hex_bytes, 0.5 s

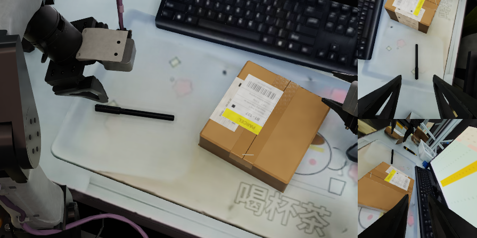R 230 725 384, -76 31 57, 30 -62 73, 36. L -118 763 423, 48 87 -9, -14 -3 -99, 60. Camera 881, 0 91 42, 100 0 0

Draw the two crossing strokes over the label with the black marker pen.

80080080080080080099B8017FA7FE7F57F57F2542
